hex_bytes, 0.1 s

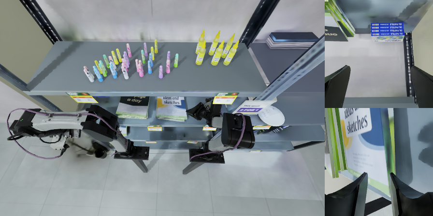R 196 801 469, -56 46 69, 56 82 -9, 31. L -455 622 319, -1 87 49, -100 -2 1, 87. Camera 859, 1 85 53, 100 -1 0

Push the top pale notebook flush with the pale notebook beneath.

7F180E80D800800800A3A800800800800800800000
